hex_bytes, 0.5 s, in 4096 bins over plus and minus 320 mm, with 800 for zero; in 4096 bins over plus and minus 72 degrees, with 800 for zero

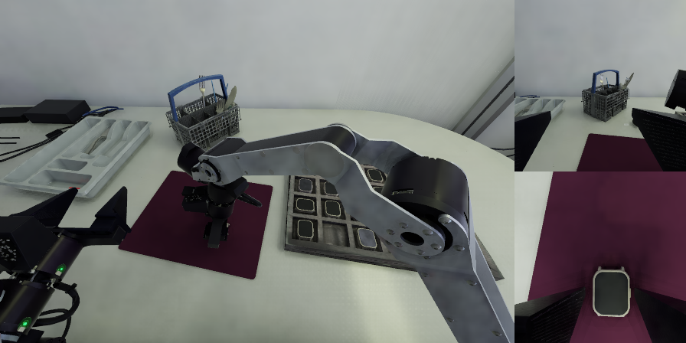R -102 458 242, -21 98 1, 3 0 100, 52. L -287 279 211, 0 4 100, 100 -2 0, 88. Camera 481, 0 73 69, 100 1 0

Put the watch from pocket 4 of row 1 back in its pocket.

8107FA7F87FF8037F3AEE800800800800800800000
